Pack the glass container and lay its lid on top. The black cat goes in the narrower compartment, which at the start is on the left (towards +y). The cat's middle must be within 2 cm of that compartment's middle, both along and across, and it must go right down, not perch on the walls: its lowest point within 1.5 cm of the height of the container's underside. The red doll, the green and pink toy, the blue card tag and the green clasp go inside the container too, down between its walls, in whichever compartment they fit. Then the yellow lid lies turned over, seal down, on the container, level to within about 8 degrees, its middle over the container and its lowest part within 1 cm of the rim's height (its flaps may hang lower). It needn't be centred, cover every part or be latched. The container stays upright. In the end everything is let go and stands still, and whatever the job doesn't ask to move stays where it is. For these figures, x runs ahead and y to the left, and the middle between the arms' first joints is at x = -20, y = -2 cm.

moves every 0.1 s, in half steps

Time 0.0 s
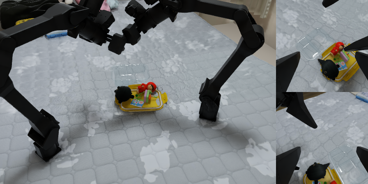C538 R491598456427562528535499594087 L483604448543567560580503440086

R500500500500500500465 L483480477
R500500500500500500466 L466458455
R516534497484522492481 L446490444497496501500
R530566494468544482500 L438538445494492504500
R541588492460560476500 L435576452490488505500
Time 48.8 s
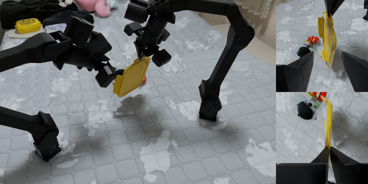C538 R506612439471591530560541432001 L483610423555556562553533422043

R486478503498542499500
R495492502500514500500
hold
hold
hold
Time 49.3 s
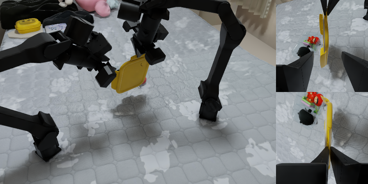C538 R505610439476591533552541425001 L483610423555556562553533422043

hold
L519516518501500496500
L537532537505500493500
L543538544504500495500
L538534540
L529526532
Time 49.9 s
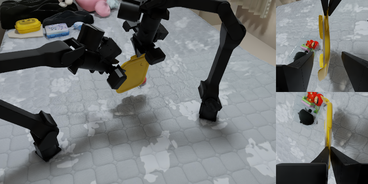C538 R505610439476591533552541425001 L491617432557554563555533423043

L521520523
L510510512
L503504503
hold
hold
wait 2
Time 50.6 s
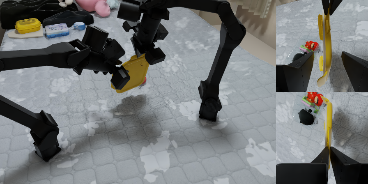C538 R505610439476591533552541425001 L493619434557554563554533423043

L500500500500500500460
L500500500500500500460
L500500500500500500471
L500500500500500500491
L502500501500500500492
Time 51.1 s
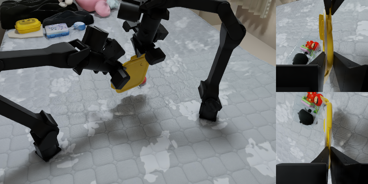C538 R505610439476591533552541425001 L493619434556554563555533423008

L500500500500500500492
L500500500500500500492
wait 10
R500500500500500500528
R500500500500500500528
R500502500500500500522
hold
hold
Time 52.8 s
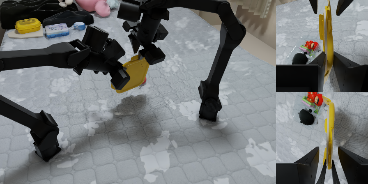C538 R505610439476591533552541425029 L493619434556554563554533423008

hold
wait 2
R514476497505496504500
R528450493509492505500
R555468525521470489500
R575504562533450468500
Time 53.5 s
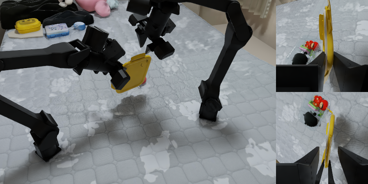C538 R512605442474589538563546437029 L493619434556554563554533423008

R583522580540442462500 L492490510489490477492
R583522580540442466500 L483482517480480456492
R584522578539440470500 L476480523474474445492
R582520578539440470500 L479482522475474446492
R582520578541440471500 L479488528475472446492
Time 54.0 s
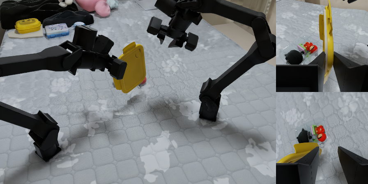C538 R533610463473580554593535494029 L489616439562543566574496433008

R582520578541440471500 L479492533475474446492
R579520579539440470500 L478500541475474446492
R579520579539440470500 L481506544475474446492
R571518567536446473500 L484514548475474446492
R560514557530454477500 L483516551475474446492
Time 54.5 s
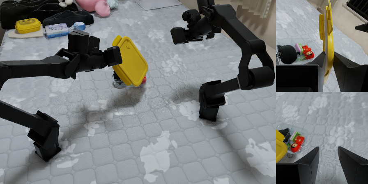C538 R552615481461568562587507548029 L484617450560529574575448459008

R531506531515476489500 L485526556474474445492
R509502510505492498500 L487536563475474446492
L487540568475474446492
L490542567475474446492
L492554561475474446492
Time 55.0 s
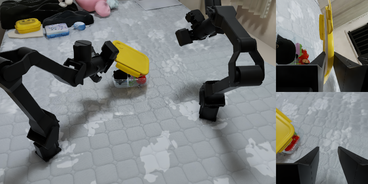C538 R555615484458567562584502554029 L481627466552520583548413491008

L495568554475474446492
L497562535484482462492
L499554521491488479492
L501530509496496492492
L499510502
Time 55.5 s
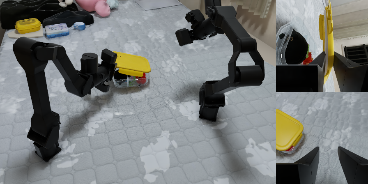C538 R555615484458567562584502554029 L480639472545517588526404505008

hold
hold
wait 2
L506504496
L511510489
L510512491
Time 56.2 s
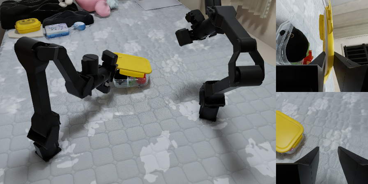C538 R555615484458567562584502554029 L482640471546517587526404505008

L503514497
L499514502
L499514502
L500510500
hold
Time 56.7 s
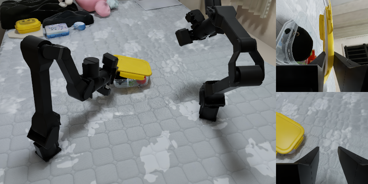C538 R555615484458567562584502554029 L482643471545517587526404505008

hold
hold
hold
L498500499500500500540
L500498500500500500540
L501500498500500500540
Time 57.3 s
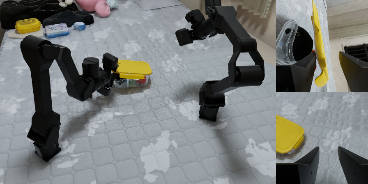C538 R555615484458567562584502554029 L482643471545517587526404505045

L500500500500498500521
hold
hold
hold
hold
L493500489
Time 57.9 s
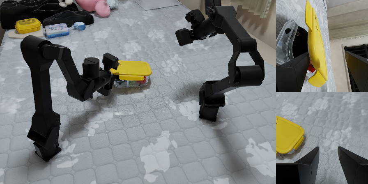C538 R555615484458567562584502554029 L481643470545517588527404505055

L488502476
L484502468
L483500466
L482482463
L479460460
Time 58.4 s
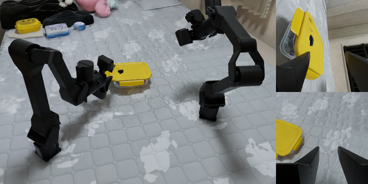C538 R555615484458567562584502554029 L477640462545516588526404505055

L480436463
L484420468
L486420474
L488428476
L492458486
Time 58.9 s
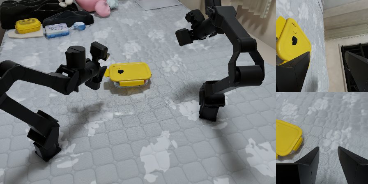C538 R555615484458567562584502554029 L474623456545517588527404505055

L498486495
hold
hold
hold
hold
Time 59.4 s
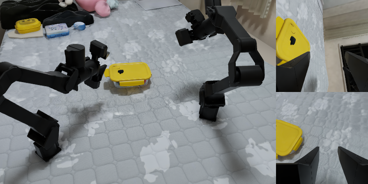C538 R555615484458567562584502554029 L474621456545517588527404505055

hold
hold
hold
hold
hold
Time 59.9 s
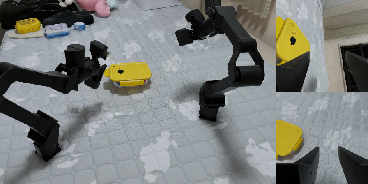C538 R555615484458567562584502554029 L474622456545517588527404505055

hold
hold
hold
hold
hold
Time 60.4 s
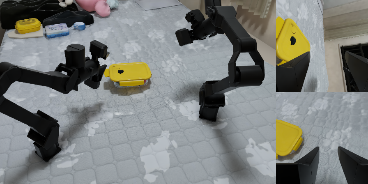C538 R555615484458567562584502554029 L474622456545517588527404505055

done
